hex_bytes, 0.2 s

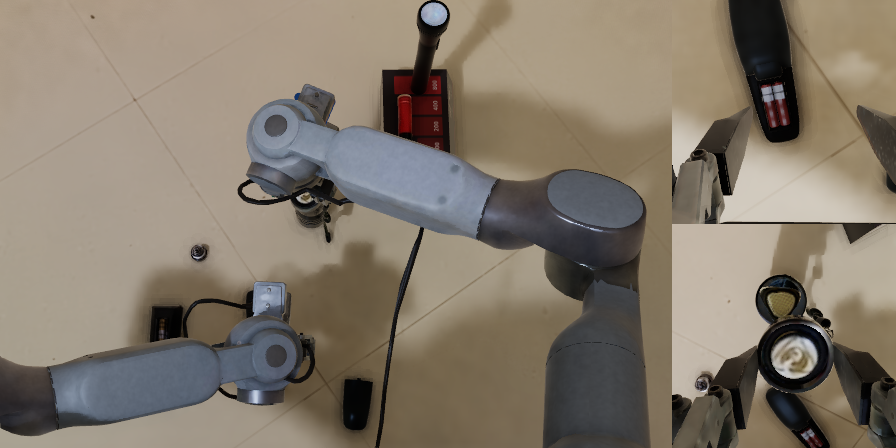R -44 1252 406, 4 99 10, 92 0 -40, 48. L -88 1364 196, 0 98 18, 100 1 -3, 66. Camera 1460, 0 96 27, 100 0 0

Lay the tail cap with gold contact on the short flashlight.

8C27A28177EF80D8BEF4D74C93380E7F97FE7FA590
